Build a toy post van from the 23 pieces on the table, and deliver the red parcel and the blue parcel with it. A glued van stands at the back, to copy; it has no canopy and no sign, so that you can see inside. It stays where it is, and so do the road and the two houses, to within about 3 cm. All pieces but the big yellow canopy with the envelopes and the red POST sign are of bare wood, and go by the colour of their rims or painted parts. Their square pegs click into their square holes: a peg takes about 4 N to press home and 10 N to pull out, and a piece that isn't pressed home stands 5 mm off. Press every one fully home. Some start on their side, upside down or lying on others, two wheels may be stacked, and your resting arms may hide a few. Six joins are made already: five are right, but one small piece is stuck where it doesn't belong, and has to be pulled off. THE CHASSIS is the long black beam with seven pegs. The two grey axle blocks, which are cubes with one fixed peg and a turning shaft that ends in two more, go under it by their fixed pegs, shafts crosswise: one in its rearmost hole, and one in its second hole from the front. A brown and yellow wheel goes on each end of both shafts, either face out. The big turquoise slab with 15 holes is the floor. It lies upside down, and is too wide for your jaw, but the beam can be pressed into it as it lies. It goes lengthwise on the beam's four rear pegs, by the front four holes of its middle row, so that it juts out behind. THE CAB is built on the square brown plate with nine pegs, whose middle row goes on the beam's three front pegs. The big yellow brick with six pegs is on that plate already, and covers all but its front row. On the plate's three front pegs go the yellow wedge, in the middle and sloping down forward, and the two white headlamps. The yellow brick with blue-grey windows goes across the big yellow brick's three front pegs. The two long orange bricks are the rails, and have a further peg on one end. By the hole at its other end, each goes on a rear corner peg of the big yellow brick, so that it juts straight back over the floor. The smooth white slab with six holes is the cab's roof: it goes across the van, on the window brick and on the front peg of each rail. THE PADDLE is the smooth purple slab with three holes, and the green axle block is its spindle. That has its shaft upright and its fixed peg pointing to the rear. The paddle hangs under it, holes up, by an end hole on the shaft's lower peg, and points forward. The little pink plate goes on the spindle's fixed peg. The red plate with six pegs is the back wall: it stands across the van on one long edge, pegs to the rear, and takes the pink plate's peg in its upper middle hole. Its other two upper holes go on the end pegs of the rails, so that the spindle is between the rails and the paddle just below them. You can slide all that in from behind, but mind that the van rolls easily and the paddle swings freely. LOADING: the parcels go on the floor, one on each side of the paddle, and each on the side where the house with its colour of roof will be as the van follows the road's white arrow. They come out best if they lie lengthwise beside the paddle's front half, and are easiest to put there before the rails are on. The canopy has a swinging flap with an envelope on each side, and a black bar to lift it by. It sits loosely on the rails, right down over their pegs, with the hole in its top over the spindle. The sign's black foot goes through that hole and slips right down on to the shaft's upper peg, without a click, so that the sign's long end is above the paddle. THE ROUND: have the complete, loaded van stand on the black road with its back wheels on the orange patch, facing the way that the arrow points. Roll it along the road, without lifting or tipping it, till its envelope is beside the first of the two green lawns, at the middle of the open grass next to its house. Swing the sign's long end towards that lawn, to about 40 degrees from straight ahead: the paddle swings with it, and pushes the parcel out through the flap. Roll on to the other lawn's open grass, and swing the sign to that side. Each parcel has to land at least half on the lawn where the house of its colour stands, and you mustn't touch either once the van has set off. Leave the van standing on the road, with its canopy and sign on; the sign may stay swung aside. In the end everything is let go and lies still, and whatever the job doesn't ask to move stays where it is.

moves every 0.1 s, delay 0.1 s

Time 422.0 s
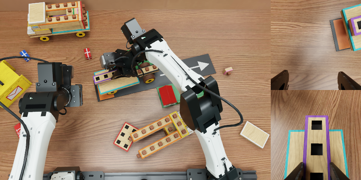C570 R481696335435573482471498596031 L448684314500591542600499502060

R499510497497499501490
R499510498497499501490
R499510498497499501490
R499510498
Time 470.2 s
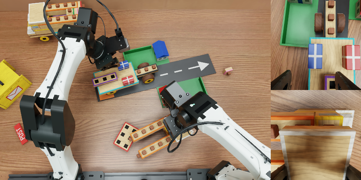C570 R541699287501600498590500543063 L487686347549585516532500405054

R497488512503499502490
R493491510504498502490
R491495507503498502490
R491497505503498501490
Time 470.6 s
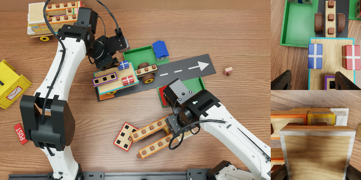C570 R542698287501600498590500543063 L487686347549586516532500405054

R490498505503498501490
R492498504
R494498504
R495498503
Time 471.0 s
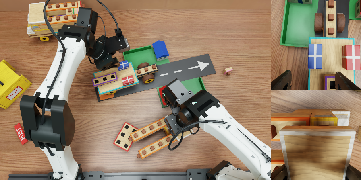C570 R541698288500600499590500544063 L487686347549586516532500405054

R495498503
R495498504
R496498504
R497497504
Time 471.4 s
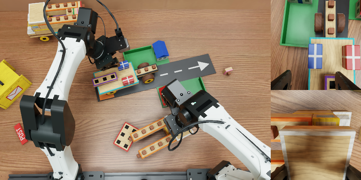C570 R541698288501600499590500544063 L487686347549586516532500405054

R497496504
R498496504
R498496504
R498497503
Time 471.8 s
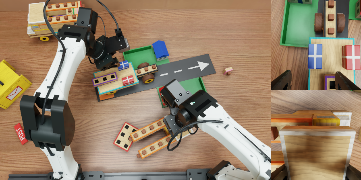C570 R540698288501600500590499544063 L487686347549586516532499405054

R498497502
R499498501
hold
hold
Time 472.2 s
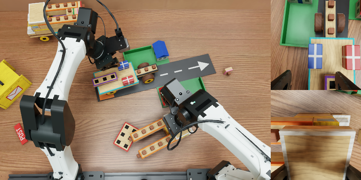C570 R540697289500600501590499544063 L487686347549586516532499405054

hold
R499501498
R497502497
R497503497
R499505498
R500505498
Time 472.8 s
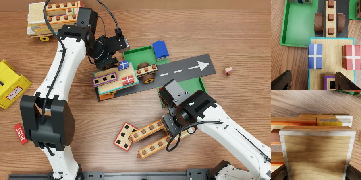C570 R539697289500600502589500545063 L487686347549586516532499405054

R502504497
R502505496
R503505497
R503505497
R503504497
R503504496
R503504497
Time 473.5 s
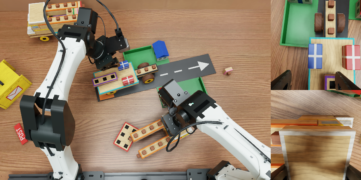C570 R539698289500600502590500544063 L487686347549586516532499405054

R502503498
R501502499
hold
hold
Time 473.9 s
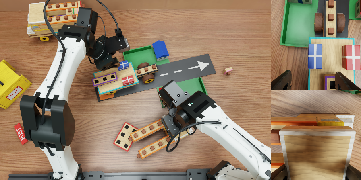C570 R539698288500600501590499544063 L487686347549586516532499405054

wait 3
R500502500
R500502500
R501502499
R501502499
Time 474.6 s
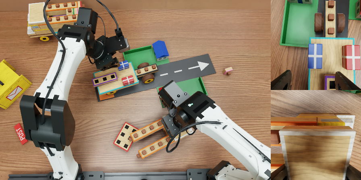C570 R539699288500600501590499544063 L487686347549586516532499405054

R500502499
R501503499499500500490
R501503498
R501503498
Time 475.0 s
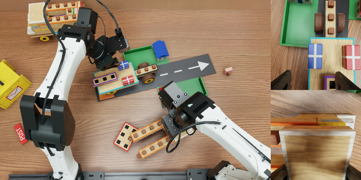C570 R539700288500600501590499544063 L487686347549586516532499405054

R501502498
R501501498
R501501498
R501500498
R500500498
R500501498
R500500498
hold
R504513494496500497490
R507525490493500495490
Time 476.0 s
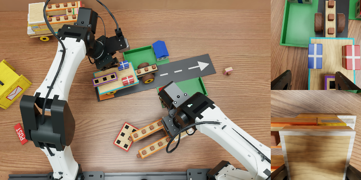C570 R539700288500600501590499544063 L487686347549586516532499405054

R512535484489500492490
R516543478486500490490
R516540479487500490490
R500500500500500500490
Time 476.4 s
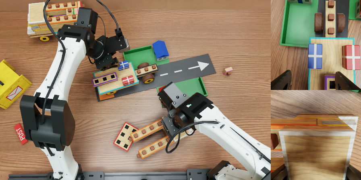C570 R539702288500600501590499544063 L487686347549586516532499405054

hold
R499499500
hold
hold
R500500501500500500490
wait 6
R500500500
R500501500
R500501500500500500532
R500501500500500500532
R500500499500500500526
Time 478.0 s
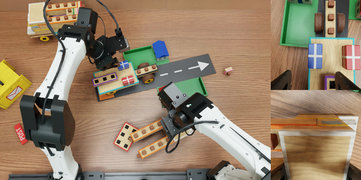C570 R539702288501600500590499544093 L487686347549586516532499405054

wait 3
R500493500
R500486500
R499480501
R496474505504500503500
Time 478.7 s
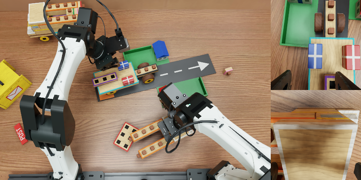C570 R541702285504600496590498544093 L487686347549586516532499405054

R494470506511500507500
R496469503516500509500
R498474500520500511500
R501485497520501510500
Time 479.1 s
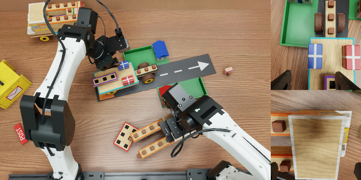C570 R540693285494599509589501545093 L487686347549586516532499405054

R502494498514502506500
R502500501508502502495
R500505505504502500495
R500506505503502500500
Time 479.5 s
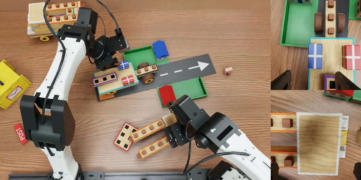C570 R540693284489597520589501545089 L487686347549586516532499405054

R499503504503502500500
R500500504
R499498504
R499498504
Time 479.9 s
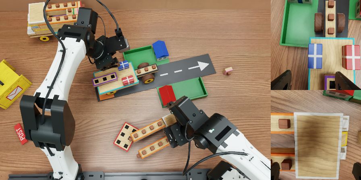C570 R541694284489597520589500545089 L487686347549586516532499405054

R499498504
R499498503
R500499502
hold
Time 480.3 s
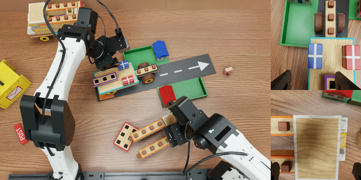C570 R540694285490597522590500544089 L487686347549586516532499405054

hold
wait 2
R498507503
R496513505
R498514503
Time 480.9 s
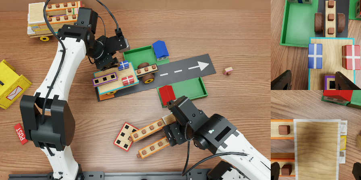C570 R539695287488596525590500544089 L487686347549586516532499405054

R500515502
R501514503
R501514503
R501514502
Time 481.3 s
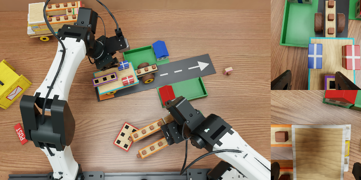C570 R539699288488596524590500544089 L487686347549586516532499405054

R502511502
R502511502
R502511502
R501512501
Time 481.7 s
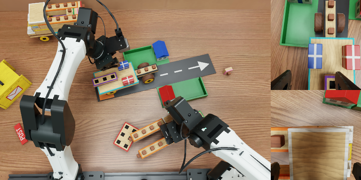C570 R538701289488596524590500543089 L487686347549586516532499405054

R502509500
R502506500
R502504500
R502504500
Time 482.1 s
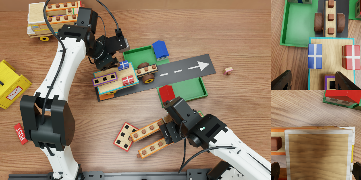C570 R538703289489596524590500543089 L487686347549586516532499405054

R502504500
R502504500
R501503500
hold
hold
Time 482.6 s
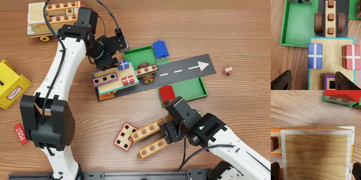C570 R539703289490597523590499544089 L487686347549586516532499405054

hold
R499500500500500500460
R499500500500500500460
R499500500500500500460
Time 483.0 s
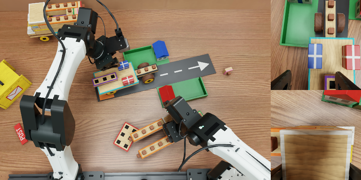C570 R539703289490597523590499544063 L487686347549586516532499405054

R500500500501500500460
R500500500501500500460
R500500500500500500460
hold
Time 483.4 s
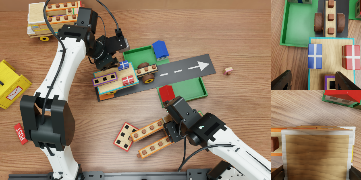C570 R539703289490597523590499544063 L487686347549586516532499405054

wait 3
R500495500 L490500491498490502500
R500490500 L479499482496481503500
R500478501 L462495469495465506500
R498466503 L450484464497453507500
R492449515503501502490 L443481459498444507500
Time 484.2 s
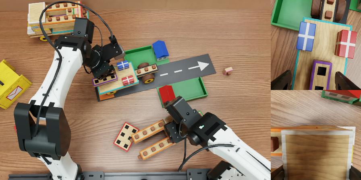C570 R541702286494598518589498545063 L478689336540589520555494417054

R483434530506502505490 L440485458498440506500
R477428543507503506490 L439491458499438504500
R476432547506503505490 L438493459501437503500
R476440549505503504490 L447493466503444503500
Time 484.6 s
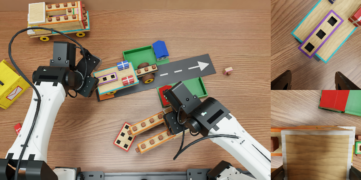C570 R536685296494598519591498542063 L460686321518592535592496461054

R476444550505502504490 L455493473505452502500
R476450551505503504490 L470496486504468502500
R477454551505503504490 L481497495503480502500
R477462550504503503490 L490498501502490502500
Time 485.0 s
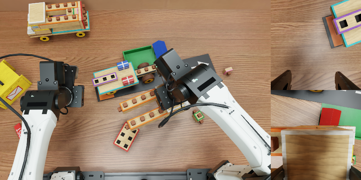C570 R529673312494598519592498539063 L450684314503591540600498497054

R478467550504503503490 L493498501502494502500
R478473550504503504490 L494498501502496502500
R479478550504504504490 L495498501502497502500
R480485548504504504490 L496498501502498501500
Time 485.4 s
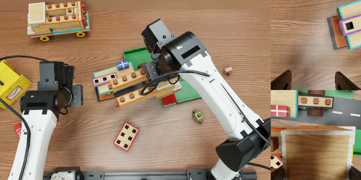C570 R521669328496598519593497536063 L449684314501591541600499501054

R480490546505504504490 L497497501
R482501542504504503490 L499497500
R483510540504504503490
R487514528504504503490
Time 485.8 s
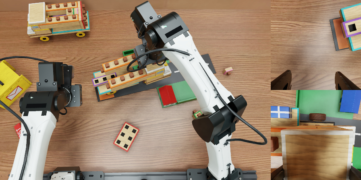C570 R514675342496598519594498534063 L449684314500591542600499503054

R491514518504504503490
R494504509504503503490
R497501501503503502490
R498493500503502502490
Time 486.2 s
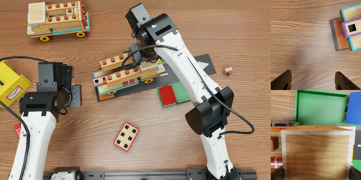C570 R512684347496598519594498533063 L449684314500591542600499503054

R499486500504502503490
R500481500504502503490
R500481499504502503490
R499481499504502503490
R499481499504501503490
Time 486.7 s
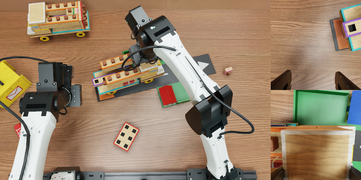C570 R512685347496598519595498532063 L449684314500591542600499503054

R500481499504501503490
R500482500504501502490
R499483500504501502490
R500488501503500502490
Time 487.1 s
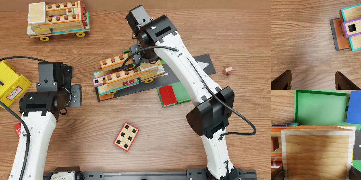C570 R512683346495598521595499531063 L449684314500591542600499503054

R500492501
R499496501
hold
hold
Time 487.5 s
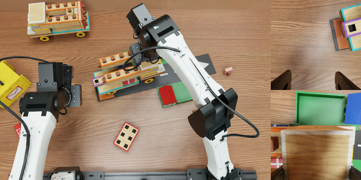C570 R512681346494597522595499531063 L449684314500591542600499503054

hold
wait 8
L514507502504500504500
L528513504508501507500
L547523503512500510500
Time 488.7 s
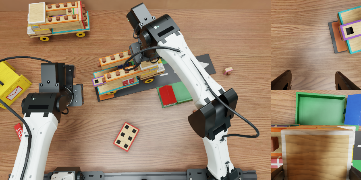C570 R512680347494597522595499531063 L454685316500588547600501498054

L554528504516497512500
R500502500 L557532504520494510500
R500502500 L553533505522490508500
R500502500 L548535504522488504500
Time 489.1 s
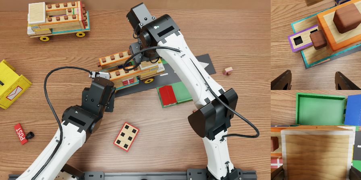C570 R512680347493597523595499531063 L480694318500574568599508492054

R500502500 L544533504523488502500
R500502500 L539529505523489498500
R500502500 L536528505522491497500
R500502500 L526524503517492497500
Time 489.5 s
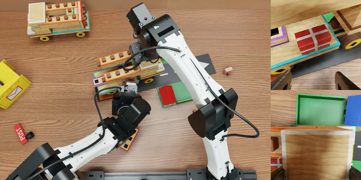C570 R512680347493597523595499531063 L501702321503552585600501497054

R500502500 L519522500512493499500
R500502500 L506514500507494501500
R501503499 L498509499504495503500
R501503499 L495503500502495502500
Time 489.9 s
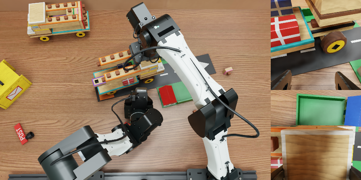C570 R512680347493597523595499531063 L507707321501543590600498500054

R501503499 L496503500501497502500
R500503499 L496504499500497502500
R500503499 L497505499500498503500
R501503499 L498504499
